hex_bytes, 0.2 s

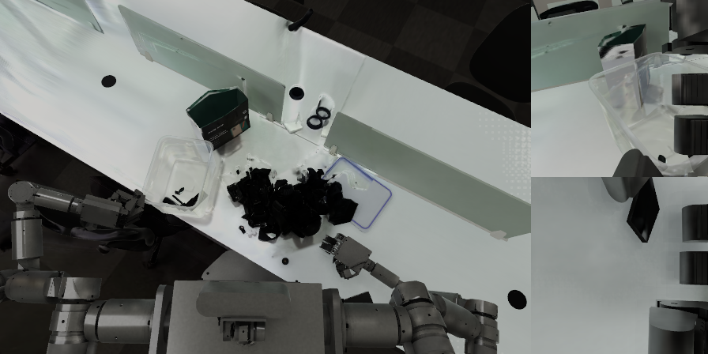R 292 1337 173, -17 99 1, 41 8 -91, 33, tips -59 -69 135, -66 -109 132, -42 -127 131, -6 -90 63. L -454 1072 328, 0 62 78, 100 -1 1, 22, tips -58 92 119, -58 118 115, -34 141 123, -11 105 32. Camera 1348, 1 94 35, 100 -1 0

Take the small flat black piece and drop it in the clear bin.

809803800800800800B28800800800800800800800800800800800800800800800800800800D1A800800800800800800800800800800800800
